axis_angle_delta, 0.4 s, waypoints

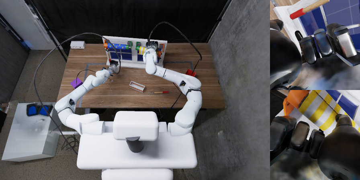R 695 -92 301, 28 -9 -96, -91 28 -30, 41, tips -25 -136 245, -24 -190 246, -5 -142 145, 20 -138 143, 37 -147 131. L 671 246 120, 68 51 -52, 62 -78 5, 32, tips -43 146 231, -43 187 229, -20 155 132, 0 156 130, 15 166 116. Camera -180 -10 1308, 46 2 -89, 2 -100 -2

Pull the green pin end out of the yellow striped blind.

right position: -0.2 -1.3 -0.1; rotation: -0.04 0.22 -0.97 0.6; gripper: 1.5; thumb: 0.0 0.0 0.0; ring: 0.0 0.0 0.0
left position: 0.0 0.0 0.0; rotation: 0.72 0.24 -0.65 0.1; gripper: 3.4; thumb: 0.0 0.1 0.0; index: 0.0 -0.1 0.0
